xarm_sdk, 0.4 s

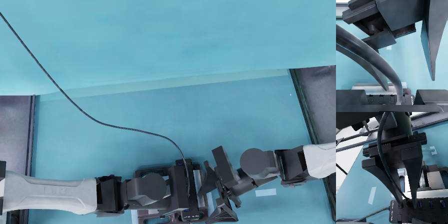R -27 -67 101, -22 88 -42, 94 7 -34, 74. L -1 -20 78, -1 -85 -52, -100 1 0, 22. Camera -150 45 963, 42 -5 -91, -12 -99 0
right.set_servo_cartesian([-27.3, -66.6, 100.7, -141.2, -57.2, 60.3])
right.set_gripper_position(850)
left.set_servo_cartesian([-1.3, -20.1, 78.1, 179.6, -58.4, -90.3])
left.set_gripper_position(250)

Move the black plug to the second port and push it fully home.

right.set_servo_cartesian([-27.3, -66.5, 100.9, -141.1, -57.2, 60.3])
right.set_gripper_position(846)
left.set_servo_cartesian([-1.5, -18.8, 76.2, 179.4, -57.7, -90.3])
left.set_gripper_position(0)
